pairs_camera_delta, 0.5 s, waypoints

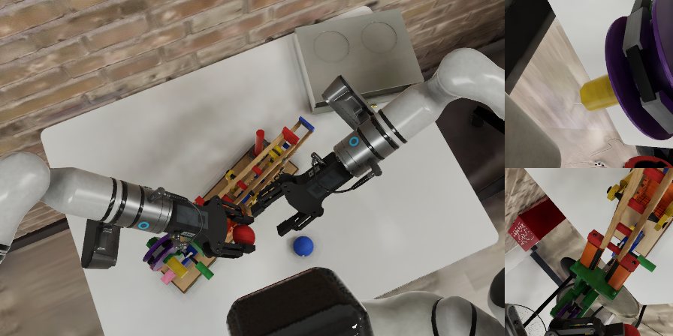R 31 75 727, -73 60 33, 67 54 50, 53. L -12 100 728, 79 27 55, -5 -86 50, 39. Camera 990, 0 -27 -96

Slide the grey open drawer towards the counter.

R: position x=+54 y=-66 z=+57 rotation rx=-15.8 ry=+33.3 rz=+16.5 grip=+2 | L: position x=+10 y=-26 z=+8 rotation rx=+33.0 ry=+14.0 rz=+16.8 grip=-39
